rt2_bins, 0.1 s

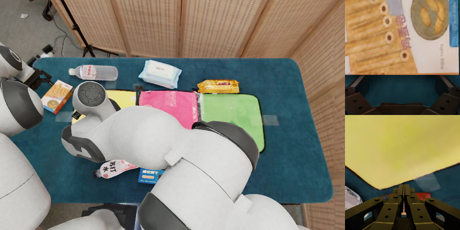R 446 387 112, 22 48 -85, -90 43 1, 1. L 543 641 13, -10 -18 -98, -92 39 2, 85. Camera 153 -4 850, 37 3 -93, 9 -100 0

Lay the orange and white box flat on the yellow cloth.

0 132 137 124 128 128 128 254 123 126 128 126 128 140 0
